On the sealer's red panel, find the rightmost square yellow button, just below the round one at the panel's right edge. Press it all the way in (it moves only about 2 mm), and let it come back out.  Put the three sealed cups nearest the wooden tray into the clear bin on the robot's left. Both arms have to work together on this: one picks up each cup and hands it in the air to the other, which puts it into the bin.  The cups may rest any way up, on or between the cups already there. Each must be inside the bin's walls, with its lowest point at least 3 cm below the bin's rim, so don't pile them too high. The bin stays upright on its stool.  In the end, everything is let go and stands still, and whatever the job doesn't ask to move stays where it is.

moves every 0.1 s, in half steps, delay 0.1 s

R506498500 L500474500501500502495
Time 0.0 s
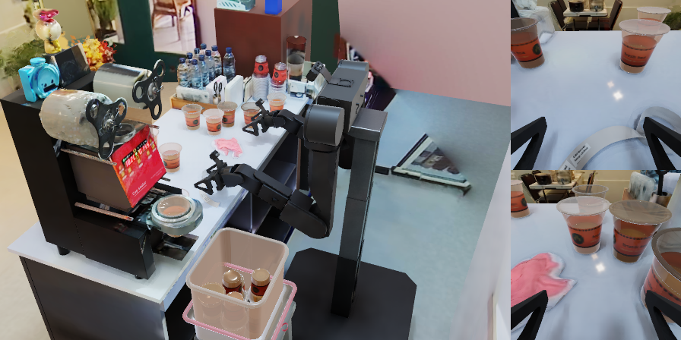C535 R486765723414537534538501593099e599777690 L444765619413534535538501593099e547777563

R509494496 L500448494501498502495
R511496495 L500420494502500506487
R514494497 L496400495505500511490
R512492497 L497404493504500509495
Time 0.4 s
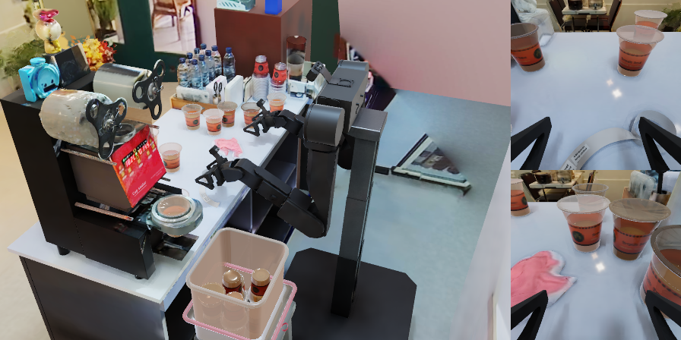C535 R487765722414537534538501593099e600777690 L444759619414535536538500592087e544777565

R513492499 L498410490503498507490
R513492499 L495406489502498510490
R515492500 L497404488502498510494
R511492500 L497434486502498510500
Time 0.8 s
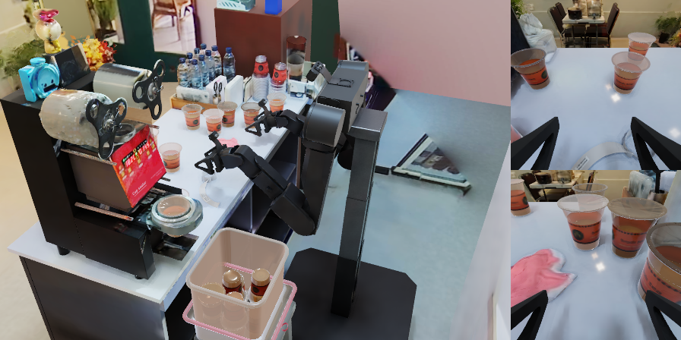C535 R489765722414537534538502593099e602777689 L444744620413533537539500592073e536777567

R513492499 L498434484504498509490
R514490498 L500432483502498504490
R517492500502502504500 L496414480502498510495
R520490501 L496410469505498511493
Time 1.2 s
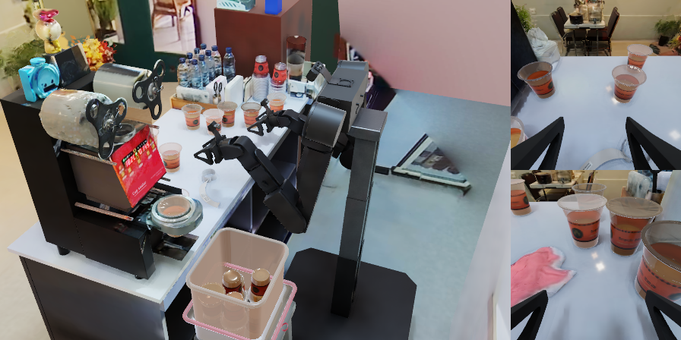C535 R492765722414537534538502593099e604777689 L443732619412531537539500592063e529775568

R523492499 L499426455503498507493
R524490505 L496432437502496510489
R522490511 L495440429502496510493
R521488513 L496450422500496506490
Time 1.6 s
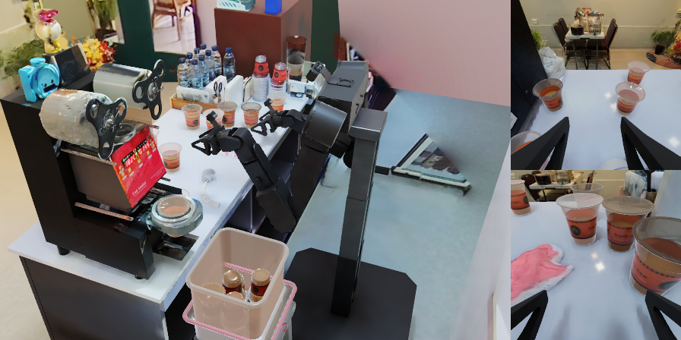C535 R496764722414537535538502592099e608776688 L442720611412527539540499592050e520772564

R519488510 L497452424499496507494
R519490514503502503500 L494448422499494509490
R516492519 L498452425500496506494e486464419
R515494522 L498450425500496506490e490458413
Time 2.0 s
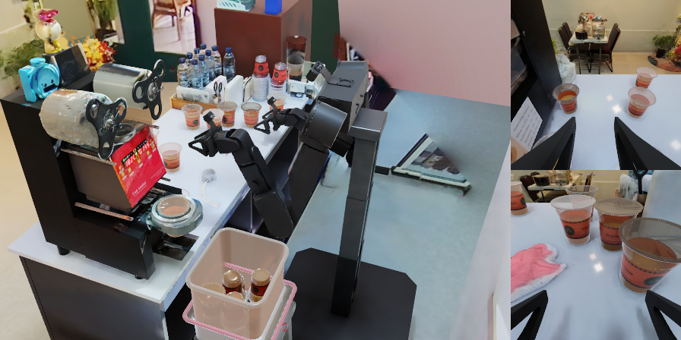C535 R499764725414536536539501592099e611775690 L441713598411525539540498592037e517767553

R514492524 L497452424495496509493
R514494524 L498454427499496507490
R513496527 L496460426500496504494
R512498525 L493460425500496504490e512456424
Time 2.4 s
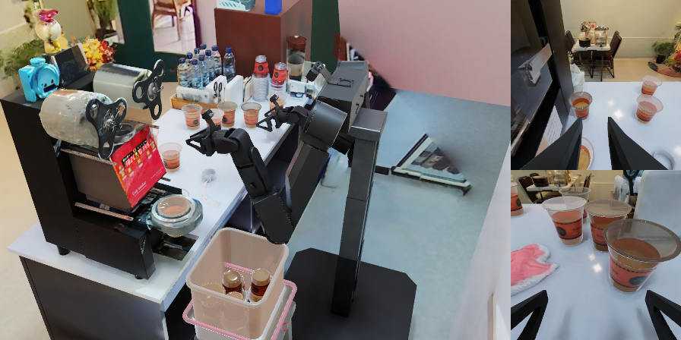C535 R501763729414535536539501592099e614774693 L440703586410520539540499592024e515760539

R511500528 L489466420501494502493e517452420
R511502528503502501500 L491472419496494500491
R512504530 L490468422500494500495
R511510526 L487468425501496502495
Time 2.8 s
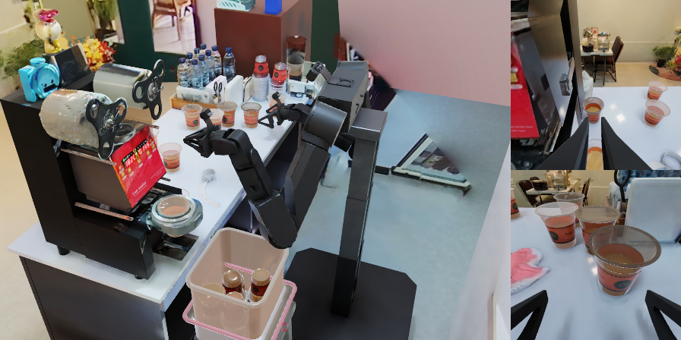C535 R503761734413533536539500592099e616772696 L439695573410517539540500592010e517752527

R510506524 L485470426e521460446
R508506520 L477474427500494500494e517456448
R508506520 L471476430497494499500
R506508515 L479486454
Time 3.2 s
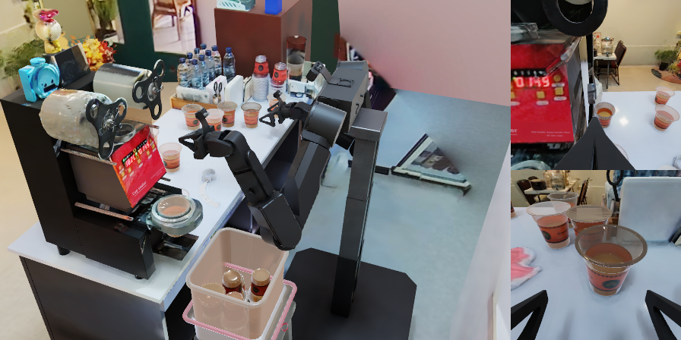C535 R505761738413533537539500592099e617771699 L436689561409515539539501592000e519746519

R505508513 L473490461502496499500
R504506509 L470488469
R505506511 L469488465
R503504507 L479488476
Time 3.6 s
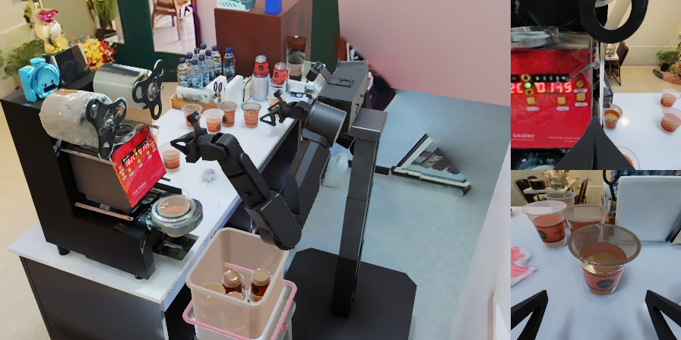C535 R505761739413533537539500592099e618771700 L431687555409515538539500592000e519743517

R503506507 L483492485501498502500
R502506506500502500500 L481496490
R503506507 L479496491
R504506505 L481496490
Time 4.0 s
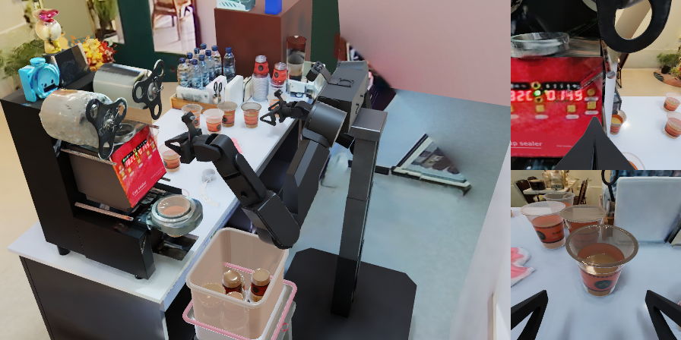C535 R506761740413533537539500592099e618770700 L428686553409513538538499592000e517741516

R504506505 L485494491
R503506507 L486498493
R504504509 L485500495
R503504507 L487500495
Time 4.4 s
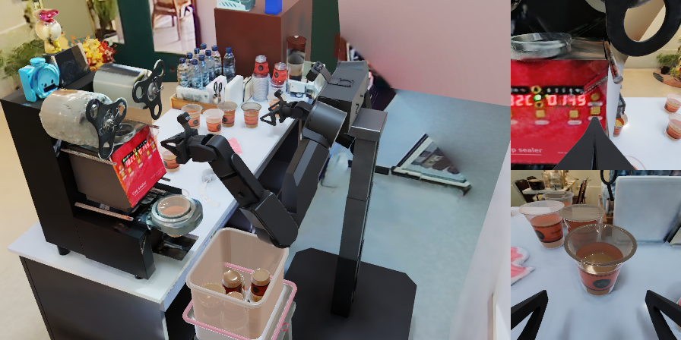C535 R506762741413533537539500592099e619770700 L425686552409513538539499592000e516740516

R502502504 L491496495
R501504502 L495494493
R501504502 L499494492
R501504502 L499496492
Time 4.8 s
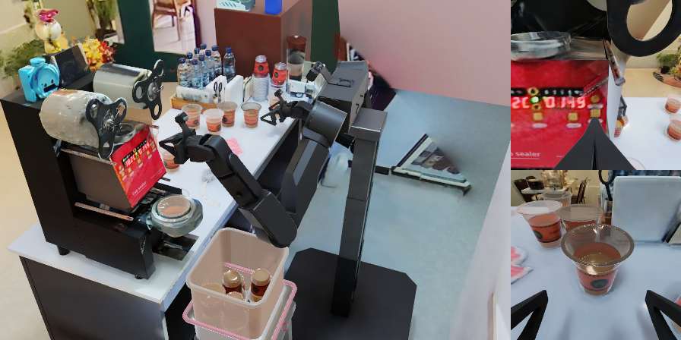C535 R506762741413533538540500592099e619770700 L424687553409514539539499592000e515740516

L499496492
L499496492
L500496494
L500498496
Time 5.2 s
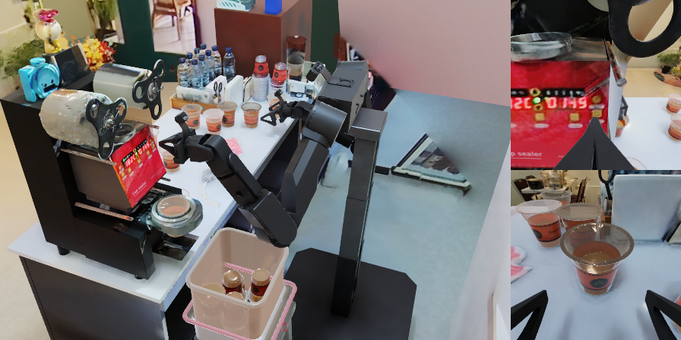C535 R506762741413533537540500592099e619770701 L424686552409514538538500592000e515740516

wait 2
R487506505 L499502503
R472514511 L498504505
R456522518 L497506510
R444518521 L495508513
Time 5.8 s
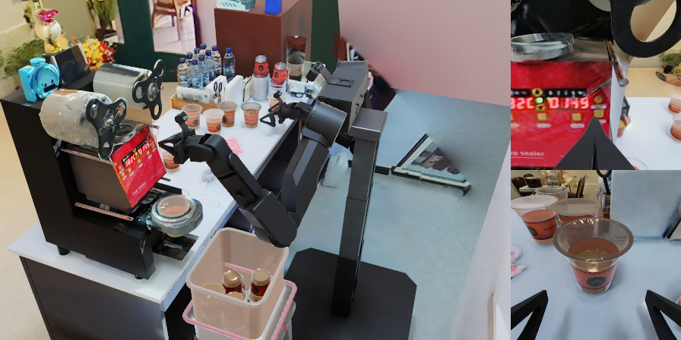C535 R504765743414534538540500591099e617770701 L424687552408514537537500593000e515739515

R461510511 L496506512
R465510510 L496506510
R463508509 L493506509
R457506511 L492508507
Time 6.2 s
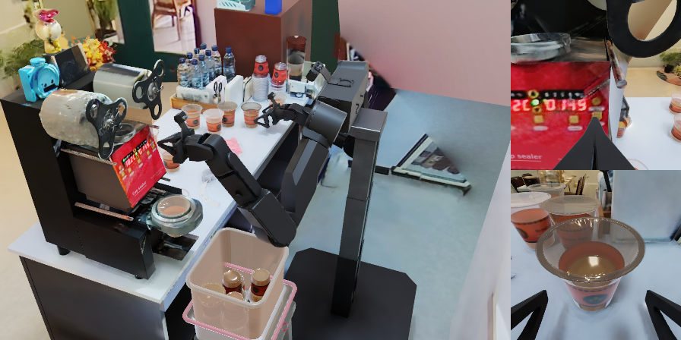C535 R498768746414534538540500591099e611771704 L423687553408514537537501593000e515739516

R470502506 L494508507
R476504504 L496508506
R475502502 L496506506
R473498502 L496506506
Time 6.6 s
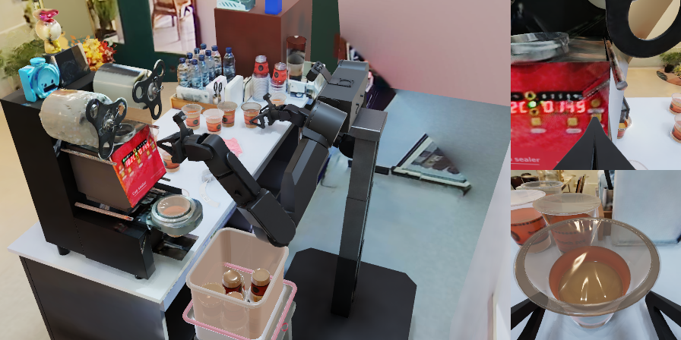C535 R494770749414534538541500591099e607772706 L422687554408514537537501593000e514739516

R475496502 L494506507
R477498501 L496506506
R477498501 L495506504
R477498501 L496508506
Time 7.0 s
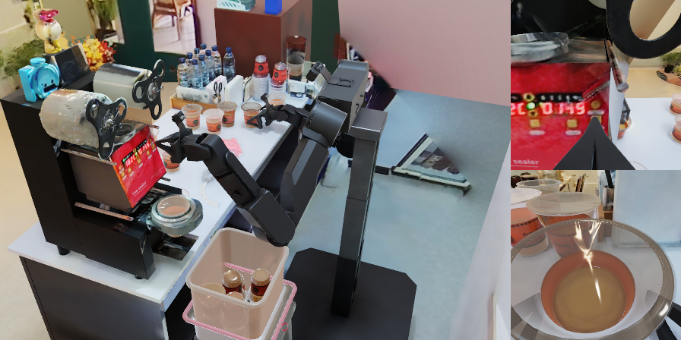C535 R491771750414534538541500591099e604772707 L421687554408514537538501593000e514739516

R480496498 L496506506
R485494495 L498506505
R489492494 L500506504
R489492494 L500506504
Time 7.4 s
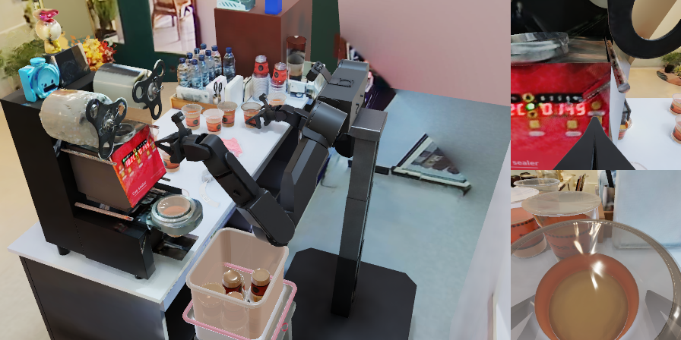C535 R489771751414534538541500591099e603772707 L421687554408514537537501593000e514739516

R489492494 L500506504
R489492494 L500506504
R492492497 L500506504
R495496498 L500504504
R497498497
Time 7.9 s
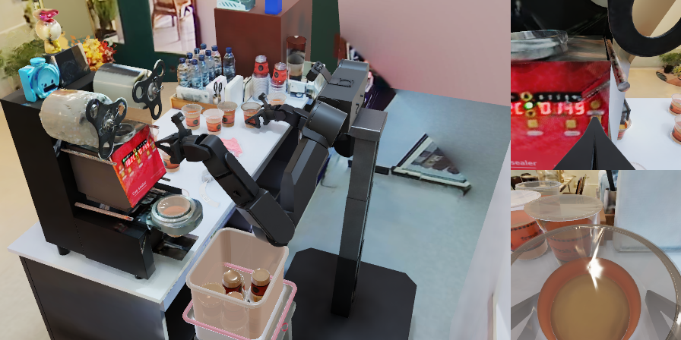C535 R489770750414534538540500592099e602772708 L421688554408514537538500593000e514739516

hold
hold
hold
R499500498498500501460 L499500503
R499500498499500503460 L497502503
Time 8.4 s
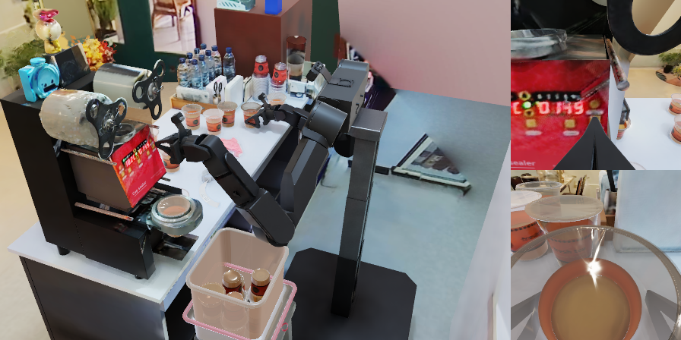C535 R488770750414534538540500592092e602772708 L421688555408514537538500593000e513740517

R500498500501500502460 L495502504
R500500500500500500460 L493502503
R501500502500500500460 L490504502
R501500502500500500460 L489504500
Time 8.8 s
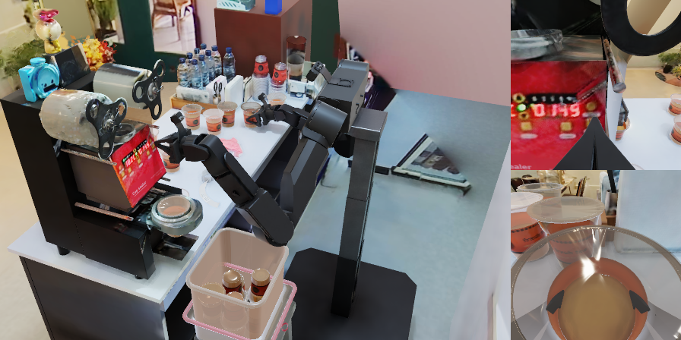C535 R488770750413533538540500592064e602772707 L420688556408514538538500592000e513740517

R501500502500500500460 L489506500
L489504500
L491504499
L491504499
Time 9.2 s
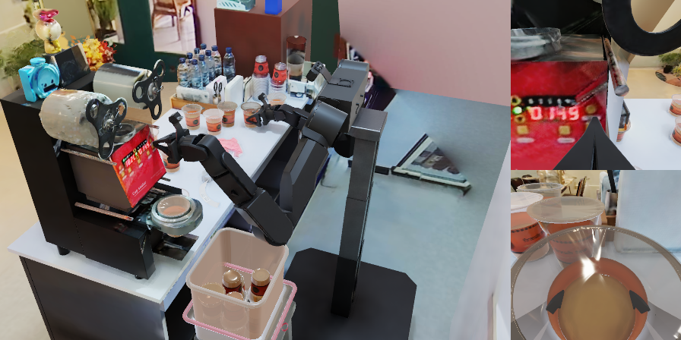C535 R488770750413533538540500592064e602772707 L419689556408514538538500592000e512739517

L491504499
L491504499
L491504499
L491504499
L491504499
L491504499
L491504499
L491504499
L491504499
L491504499
L491504499
L491504499
L491504499
R499488498 L506500493
R498472496497500499490 L521494487
R497446486490498502490 L542490487504502498500
R494426474483494507490 L557486492506502498500
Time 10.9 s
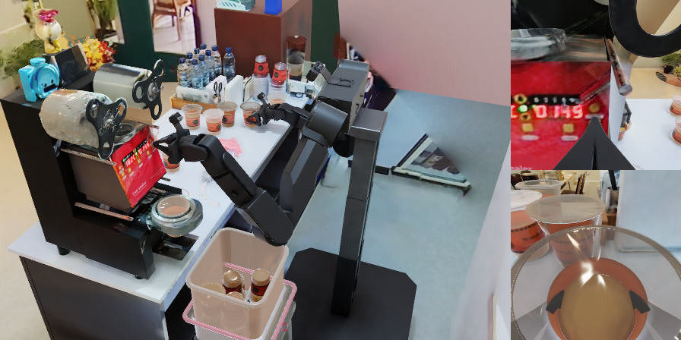C535 R488770749415537536540502592064e600772708 L420688555408514537538499593000e513740517

R489406468481492512490 L559490513509502496500
R484398461479492513490 L557492529515506494500
R487422469486496512490 L543496530510506498500
R484436457484494513490 L542498535513504495500
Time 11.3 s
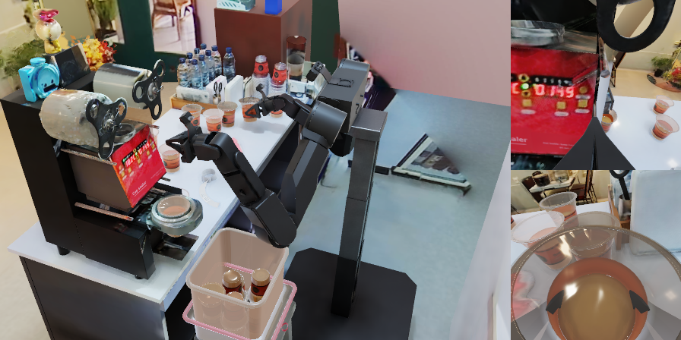C535 R486759744413542526535517592064e596772708 L429687556410515540539489592000e515743519

R485448441473492509490 L547506548523506486500
R478444429472490511490 L553506567526510489514e505514511
R473444424476490514490 L552506569527508491507e505510507
R475454424474490511490 L548520569521508487511
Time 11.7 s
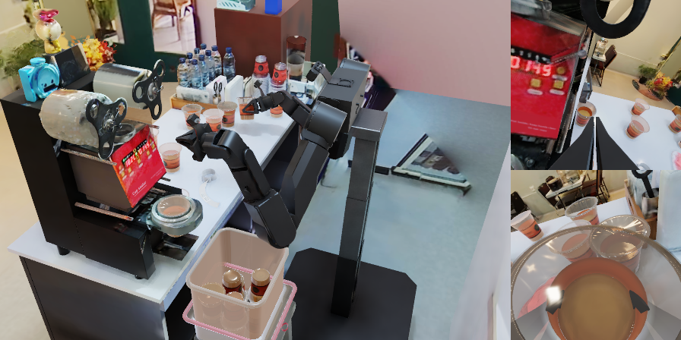C535 R483753734411543514531535588064e589774704 L436689563412516544537467587005e515748523

R475460417473490509490 L545532572524512486505
R476454419474490511490 L538536573527512487514
R476454421475490512490 L536534567525510488511e509528527
R477456423475490512490 L535532565525508488516e510524524
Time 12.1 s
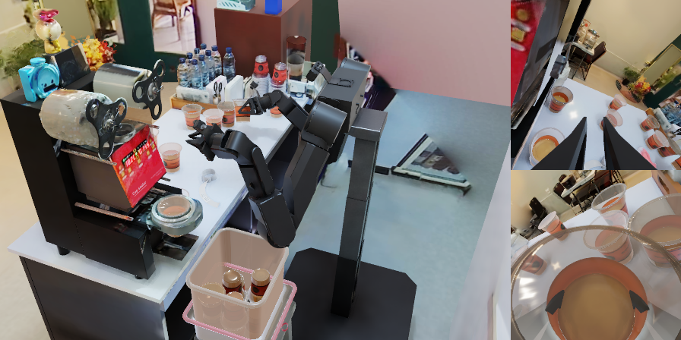C535 R479749720410543500526553581064e580776696 L443696575415517551535446576019e516753529

R478458420471488509490 L540536566524508486512
R478456420471490509490e466498479 L539542568526510485516
R477454423472490511490e471496488 L537538565526510485511
R481458421478488509490 L535536559526506485516
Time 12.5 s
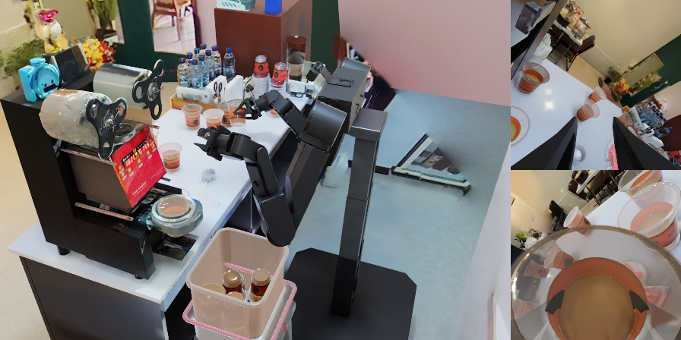C535 R474745706409539486520571568064e573777689 L448703587420515558531428562038e517760538

R481458426474490511490 L536536561527506487512
R479456418472490511490e470496480 L537540565528508484516
R481458421471490509490e475494493 L536542561528508484511
R485460426478488509490 L535538559526508485516
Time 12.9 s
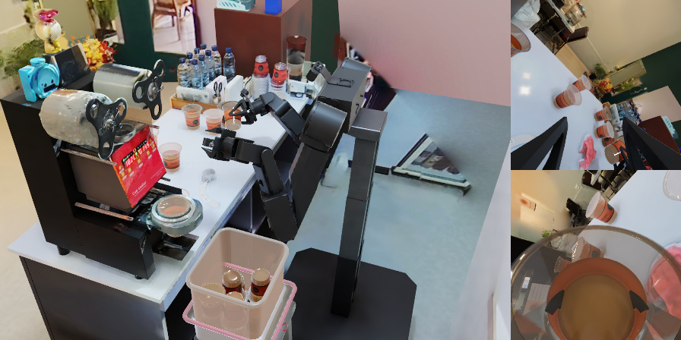C535 R469741691409532473514584552064e568776683 L453710599423511563523413544058e521769553

R483458431475490508490 L534540557527508482511
R480458424471490508490e472494473 L535536559528508484516
R478458420471490509490e475494482 L538540560530508483512e578532600
R482468425475490508490 L538542560532508483517e586526599
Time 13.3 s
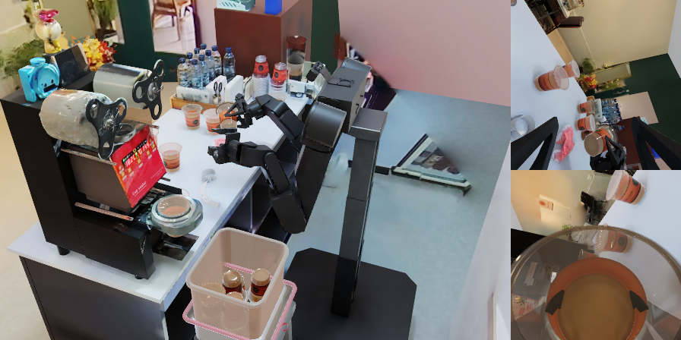C535 R465736677410523462509593535064e563776679 L458717610427507567514404525078e530776569

R490480454483494505490e489498489 L523526534519504488511e555512555
R489478446480492504490e487496490 L519530531516504487506
R495490472492494501490e495498513 L511518515509500494508e535504527
R490482461486494503490 L515528537514504488508
